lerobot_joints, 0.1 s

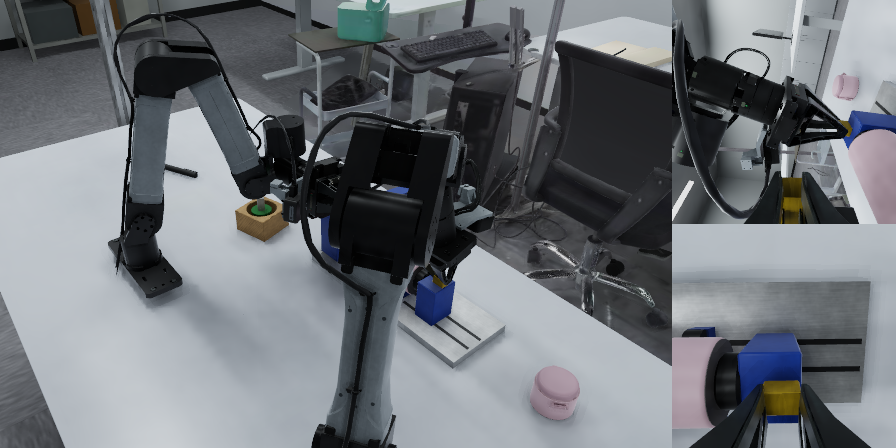R joints 33 105 80 -53 8 30, 338 -119 108, 26 0 -97, 4 -100 1, 22. L joints -22 104 32 74 62 81, 285 33 180, 10 -100 2, -12 -3 -99, 12. Camera -234 -591 692, 50 66 -56, 79 -61 0
{"right_j1.pos": 32.9, "right_j2.pos": 104.6, "right_j3.pos": 80.5, "right_j4.pos": -53.3, "right_j5.pos": 8.2, "right_j6.pos": 29.5, "right_grip.pos": 22, "left_j1.pos": -22.3, "left_j2.pos": 104.0, "left_j3.pos": 31.9, "left_j4.pos": 74.0, "left_j5.pos": 62.3, "left_j6.pos": 81.4, "left_grip.pos": 12}

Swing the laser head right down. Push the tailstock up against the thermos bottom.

{"right_j1.pos": 33.6, "right_j2.pos": 105.1, "right_j3.pos": 80.8, "right_j4.pos": -52.8, "right_j5.pos": 7.6, "right_j6.pos": 30.0, "right_grip.pos": 0, "left_j1.pos": -23.6, "left_j2.pos": 108.2, "left_j3.pos": 30.2, "left_j4.pos": 80.2, "left_j5.pos": 57.2, "left_j6.pos": 92.6, "left_grip.pos": 0}
